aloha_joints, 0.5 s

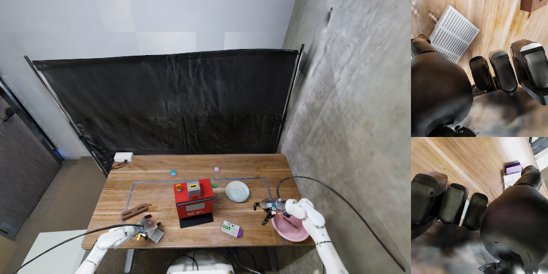R joints -94 -71 42 -109 -3 26 52, 384 -367 199, -26 30 -92, -96 -18 21, 85, tips -8 -110 247, -8 -211 247, 13 -140 144, 30 -147 140, 45 -146 122. L joints 87 64 -14 -118 56 -37 -21, 389 291 57, 11 15 -98, 82 -57 1, 85, tips -52 111 240, -53 210 241, -17 145 148, 0 151 137, 18 158 128. Camera -85 -9 1340, 71 -4 -71, -5 -100 1
[1.522, 1.124, -0.252, -2.051, 0.984, -0.642, -0.373, 0.89, -0.052, 0.111, 0.240, -0.053, 0.210, 0.241, -0.017, 0.145, 0.148, 0.000, 0.151, 0.137, 0.018, 0.158, 0.128, -1.640, -1.231, 0.740, -1.896, -0.052, 0.453, 0.915, 0.90, -0.008, -0.110, 0.247, -0.008, -0.211, 0.247, 0.013, -0.140, 0.144, 0.030, -0.147, 0.140, 0.045, -0.146, 0.122]

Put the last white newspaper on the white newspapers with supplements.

[1.480, 1.102, -0.157, -2.005, 1.063, -0.622, -0.314, 0.92, -0.052, 0.111, 0.240, -0.053, 0.209, 0.241, -0.017, 0.145, 0.148, 0.000, 0.151, 0.137, 0.018, 0.158, 0.128, -1.640, -1.231, 0.740, -1.896, -0.052, 0.453, 0.915, 0.92, -0.008, -0.110, 0.247, -0.008, -0.211, 0.247, 0.013, -0.140, 0.144, 0.030, -0.147, 0.140, 0.045, -0.146, 0.122]
